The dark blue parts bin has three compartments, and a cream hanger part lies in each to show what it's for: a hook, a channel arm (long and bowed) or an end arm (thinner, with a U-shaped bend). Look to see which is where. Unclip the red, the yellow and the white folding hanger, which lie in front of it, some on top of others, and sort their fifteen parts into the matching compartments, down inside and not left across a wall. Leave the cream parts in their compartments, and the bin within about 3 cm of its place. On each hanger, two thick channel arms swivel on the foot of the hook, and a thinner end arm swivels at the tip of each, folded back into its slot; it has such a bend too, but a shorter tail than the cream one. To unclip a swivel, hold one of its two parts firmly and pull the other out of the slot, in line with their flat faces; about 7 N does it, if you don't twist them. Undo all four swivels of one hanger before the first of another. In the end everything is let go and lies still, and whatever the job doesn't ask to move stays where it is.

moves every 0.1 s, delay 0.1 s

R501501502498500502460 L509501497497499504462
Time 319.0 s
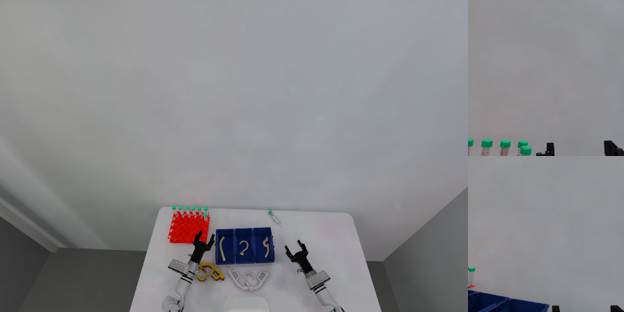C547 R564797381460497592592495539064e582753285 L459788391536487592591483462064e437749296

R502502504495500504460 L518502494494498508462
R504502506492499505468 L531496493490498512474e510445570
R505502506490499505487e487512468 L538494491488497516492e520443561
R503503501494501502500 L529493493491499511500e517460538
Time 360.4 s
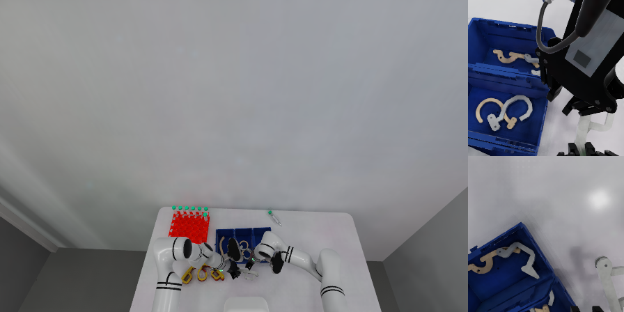C547 R510804359480597515455504411019e574719324 L498809353540591511527500404012e451683328

R513498485498492500500 L507504503501500500490
R513500486498492500500 L507504504
R510501487498492500500 L507504504
R509502489499493500500 L506504504
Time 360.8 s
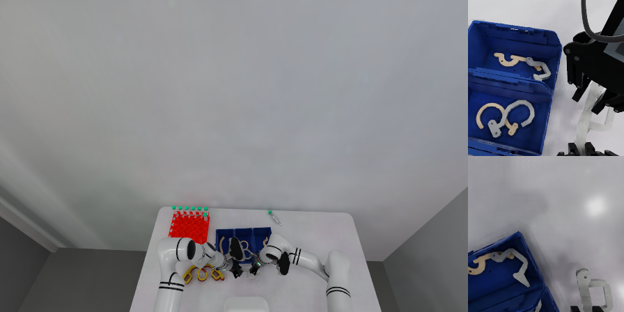C547 R514804353478597510465502406019e580719323 L500810354540591512527501404012e453685328

R506502493499495500500 L504503502
R505502495499496500500 L504502502
R504502495499495500500 L504502502
R504502496499496500500 L504501501
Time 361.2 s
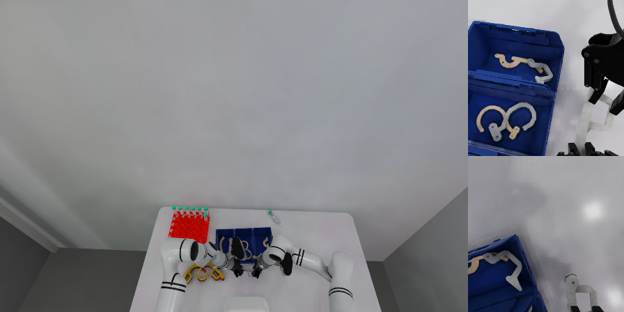C547 R515805350476597507474500404019e582720322 L502811355540591512527501404012e455686328

R503503496499496500500e503505497 L504501501
R503503496499496500500e503505497 L504502502
R503504495499496500500 L504502502
R502504495499495500500 L504502501
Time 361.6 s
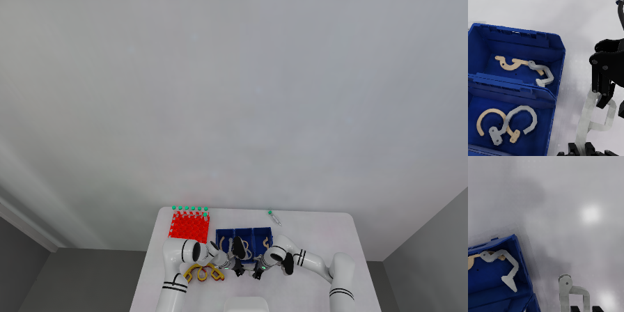C547 R516806348476597504480499402019e583720322 L503811356540591512527501404012e457687328

R502503497 L503501501
R501501499
hold
hold
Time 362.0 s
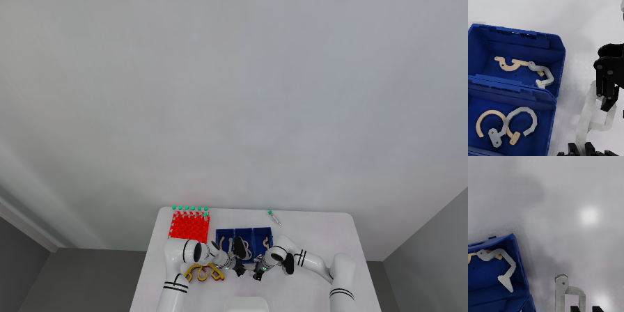C547 R516806347476597503482499402019e583721321 L504811356540591512527501404012e457687328

R500506500
R498511499
R497514499
R496514500
R497512500500501500493
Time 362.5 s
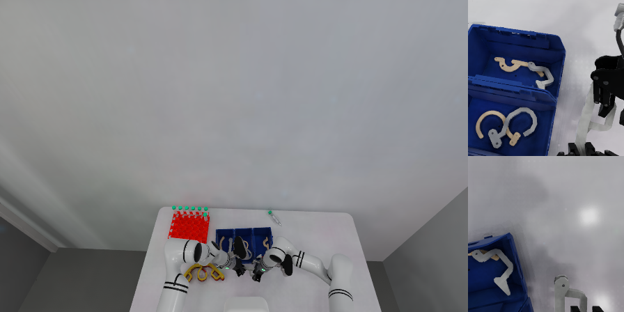C547 R515811347476597503482498402019e582723321 L504812356540591512527501404012e457687328

R498509500500501500493
R500505500500500500483
R501502500500500500487
R501501500500500500494
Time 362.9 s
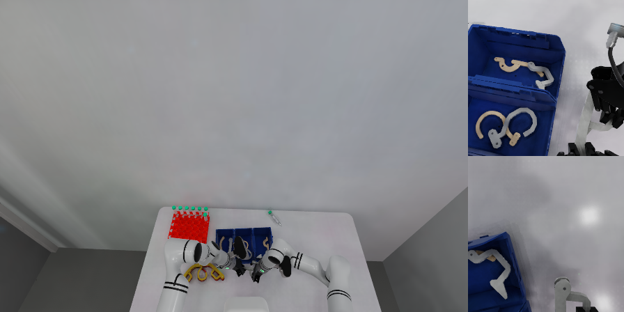C547 R514813347475597503482498402007e581724320 L504812356540591512527501404012e458687328

R501500500500500500494
R501500500500500500494
R502501497500497500494
R503500495500495500494
R504500493500494500494
R505501491500493499494
